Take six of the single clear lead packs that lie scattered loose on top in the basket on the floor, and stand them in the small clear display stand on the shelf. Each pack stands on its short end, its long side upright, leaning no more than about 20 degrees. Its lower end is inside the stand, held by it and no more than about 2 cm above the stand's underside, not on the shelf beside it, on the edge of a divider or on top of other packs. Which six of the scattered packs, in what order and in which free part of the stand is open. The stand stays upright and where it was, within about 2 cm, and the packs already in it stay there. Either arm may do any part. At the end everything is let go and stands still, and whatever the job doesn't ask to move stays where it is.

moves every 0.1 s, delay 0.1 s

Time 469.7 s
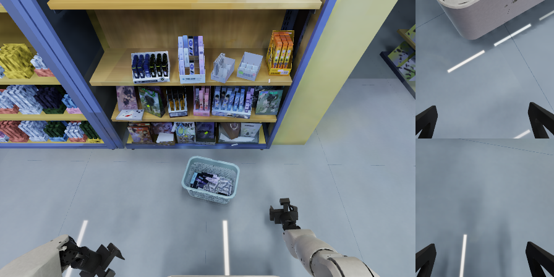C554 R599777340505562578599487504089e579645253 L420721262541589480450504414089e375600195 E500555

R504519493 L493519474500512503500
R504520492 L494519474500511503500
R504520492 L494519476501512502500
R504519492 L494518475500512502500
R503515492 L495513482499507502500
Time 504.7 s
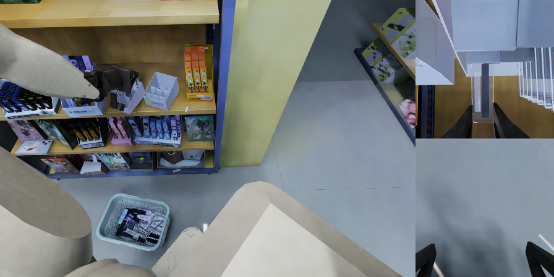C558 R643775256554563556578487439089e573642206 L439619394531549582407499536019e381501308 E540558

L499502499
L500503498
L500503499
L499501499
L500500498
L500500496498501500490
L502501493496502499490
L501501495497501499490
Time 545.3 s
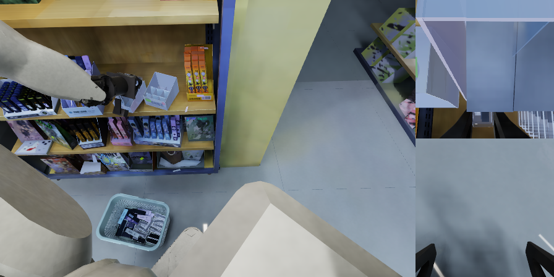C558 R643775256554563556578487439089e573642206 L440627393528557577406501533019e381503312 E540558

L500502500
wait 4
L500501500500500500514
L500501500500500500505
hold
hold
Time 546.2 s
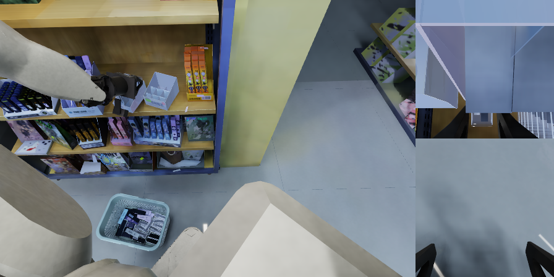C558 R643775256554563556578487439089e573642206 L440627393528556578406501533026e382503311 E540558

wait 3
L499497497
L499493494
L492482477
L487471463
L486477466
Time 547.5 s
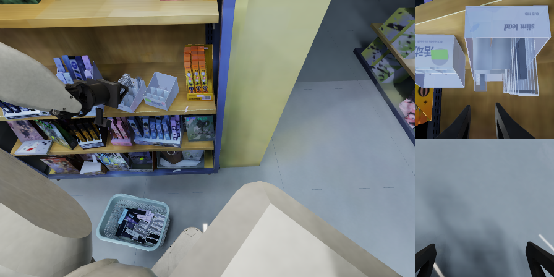C558 R643775256554563556578487439089e573642206 L433619376528557577406501534024e384489303 E540558

L498500492e494501490
L498501492500502500500e492503489
L500498495
L500498495
L500500495
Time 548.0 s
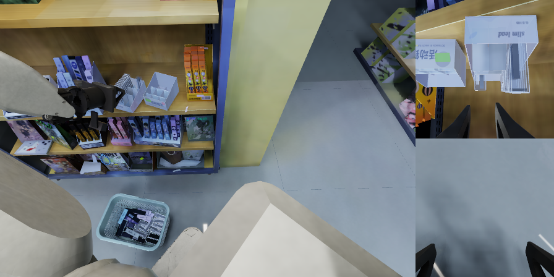C558 R643775256554563556578487439089e573642206 L431619373529557577406500535024e382489300 E540558

L500501497
Le496503495
Le496503495
hold
hold
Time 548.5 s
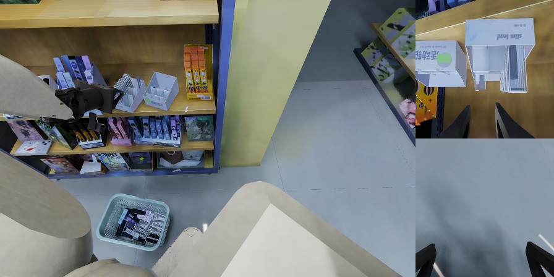C558 R643775256554563556578487439089e573642206 L431619371529556577407500536024e382488298 E540558

hold
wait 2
L494503486
L488504473499501500500
L484505465
L490502481e495497486
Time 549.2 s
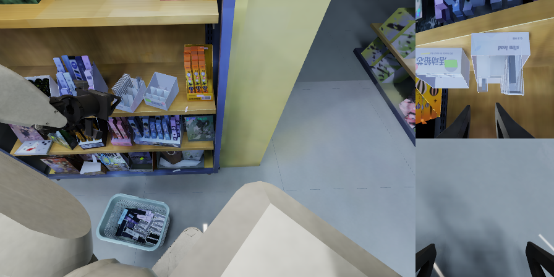C558 R643775256554563556578487439089e573642206 L430620366530557576407501536024e382488297 E540558

L492512484497497502500e490508490
L494520484495494501500
L495528476494494501500
L496521482495496501500
L497523485494493501500e491518503
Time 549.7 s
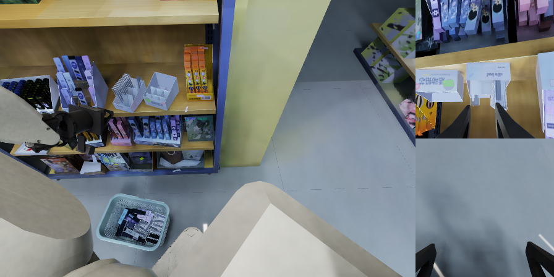C558 R643775256554563556578487439089e573642206 L423627354523563574404500529024e379490296 E540558

L497528485493488501500e489525505
L499526487494489500500
L506527486494490499500
L502528485493485500500
L502529485492482500500
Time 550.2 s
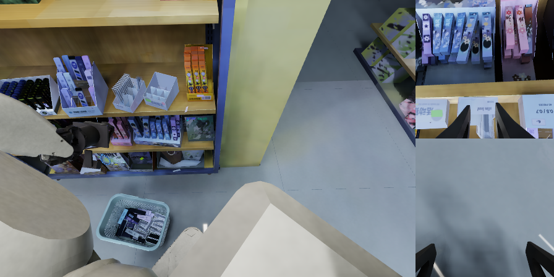C558 R643775256554563556578487439089e573642206 L421638348506571571400499509024e376500299 E540558

L507529484492483498500
L507528486492483498500
L505528486492483498500
L506528487493483497500
L504528488494483497500
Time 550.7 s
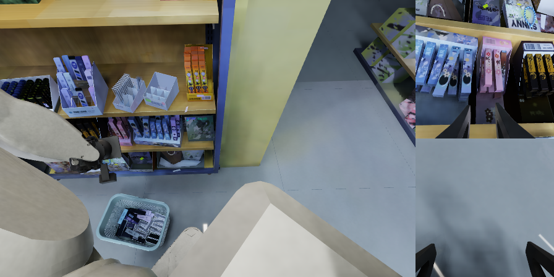C558 R643775256554563556578487439089e573642206 L421651339486581557403499477024e373514305 E540558

L503528487493482497500
L503528487493482497500
L504527488494483496500
L503528488494483496500
L503528488495482495500
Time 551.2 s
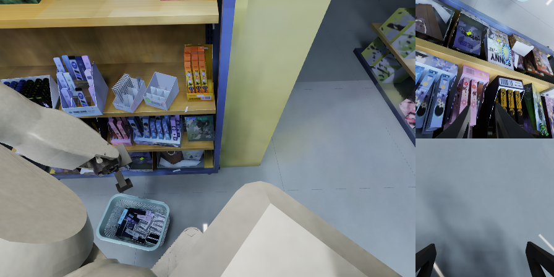C558 R643775256554563556578487439089e573642206 L421664332473588540416499446024e372528309 E540558

L504527490496482495500
L504527489495483494500
L505527490496483494500e507519511
L503527490496482494500e507518512
L500531484495481494500
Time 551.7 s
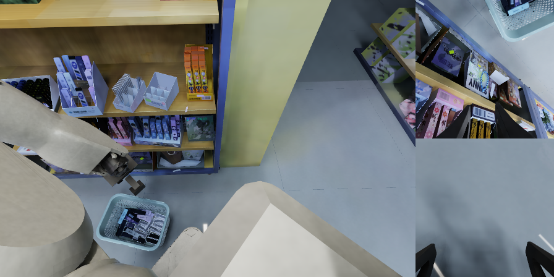C558 R643775256554563556578487439089e573642206 L424676326473594523437501422024e373538312 E540558

L495533477494481495500
L500529483496482494500
L504527490498483493500
L504527491498483493500
L502528488498482493500
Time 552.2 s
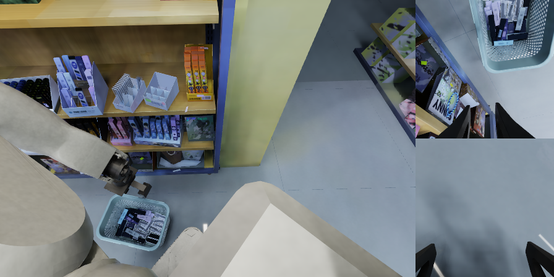C558 R643775256554563556578487439089e573642206 L423690317479597507467500406024e375545315 E540558

L502528488498482493500
L502527488499483493500
L502527488500483493500
L501528486500483493500
L500529485500483493500
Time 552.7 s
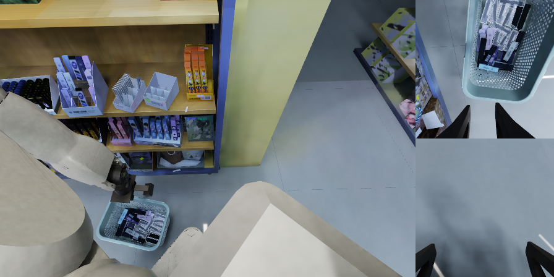C558 R643775256554563556578487439089e573642206 L425703312491600501500501400024e377553317 E540558

L499529484500482493500
L499528484501482493500
L499528484501483493500
L499529482501483493500e500525493
L499529483502483494500e498527489
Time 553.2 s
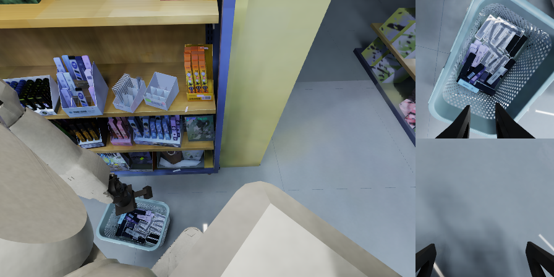C558 R643775256554563556578487439089e573642206 L425715305505600501531500405024e380561318 E540558

L498533481504478493500e498532486
L493540473504472492500e498539483
L490547468505468491500e499546480
L494554465506465490500e501555477
L494560466507463490500e503562473
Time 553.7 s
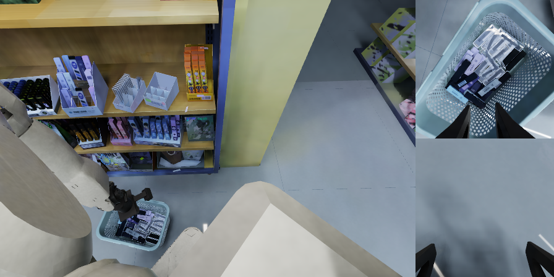C558 R643775256554563556578487439089e573642206 L427722303512599507548500412024e380569316 E540558

L493564470506465492500e506565470
L492565473505469494500e508564469
L492559477504476497500e509557471
L496539484502486499500e507538480
L499527490501492499500
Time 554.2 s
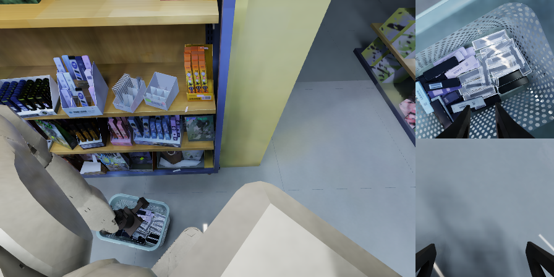C558 R643775256554563556578487439089e573642206 L425744296516597520578500438024e383589308 E540558

L499521498501494499500
L497520504501495501500
L500517501500496500500
L502514498500497499500
L501512498501497500500
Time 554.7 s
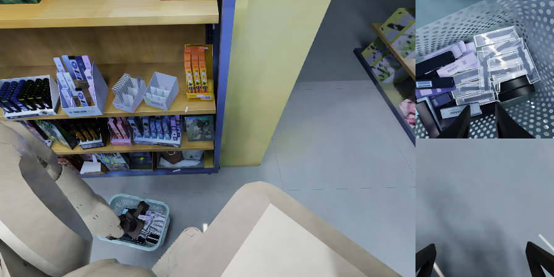C558 R643775256554563556578487439089e573642206 L425752295514596522584500445024e385597303 E540558

L498511498500497500500
L499510499
L499510499501498500500
L499510500501497500500
L500507498
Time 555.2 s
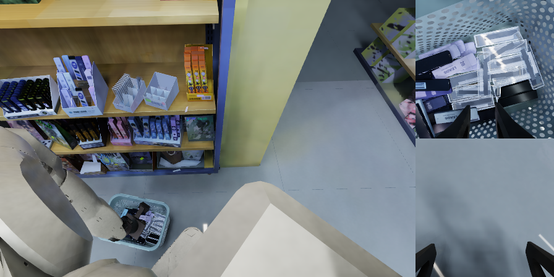C558 R643775256554563556578487439089e573642206 L425757295514596524586500449024e387601301 E540558

L500504498
L499502500
L498502501
L499502500
L498502500
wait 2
